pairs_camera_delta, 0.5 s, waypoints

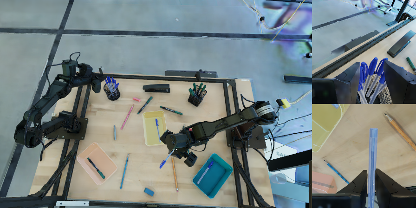R 71 239 887, -41 54 73, 73 67 -9, 7. L -294 -147 1013, 71 -24 66, 65 58 -49, 27. Camera 1039, 1 -42 -91

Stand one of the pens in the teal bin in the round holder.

R: position x=-75 y=-163 z=+26 rotation rx=-18.3 ry=+2.4 rz=+43.6 grip=-7 | L: position x=+0 y=+0 z=+0 grip=+1
